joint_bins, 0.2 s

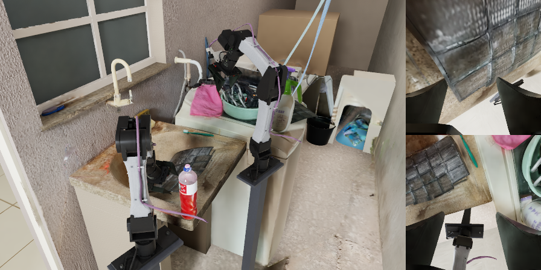R joints -12 86 112 -88 -6 -10, 272 -355 315, 48 0 -88, 0 -100 -1, 87. L joints -38 101 44 -7 21 -65, 212 34 -1, 11 -52 -85, 36 -77 52, 83. Camera -551 606 795, 61 -61 -51, -71 -71 0

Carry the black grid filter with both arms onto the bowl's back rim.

128 128 128 128 128 128 255 128 129 129 127 128 128 240
